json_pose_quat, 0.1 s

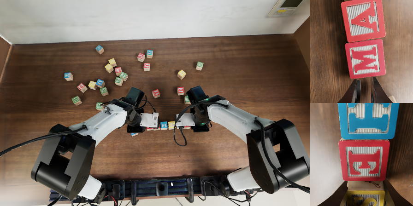R 257 -164 19, 0 -1 -100, 100 2 0, 30. L 257 76 26, -1 -28 -96, -100 4 -1, 15. Camera 70 25 794, 36 -1 -93, -4 -100 0
{"right": {"position": [0.257, -0.164, 0.019], "rotation": [0.001, 0.699, 0.715, -0.005], "gripper": 0.030}, "left": {"position": [0.257, 0.076, 0.026], "rotation": [0.099, 0.684, -0.716, 0.099], "gripper": 0.015}}

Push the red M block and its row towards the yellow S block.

{"right": {"position": [0.257, -0.163, 0.018], "rotation": [0.000, 0.702, 0.712, -0.005], "gripper": 0.018}, "left": {"position": [0.255, 0.076, 0.022], "rotation": [0.101, 0.686, -0.714, 0.093], "gripper": 0.014}}
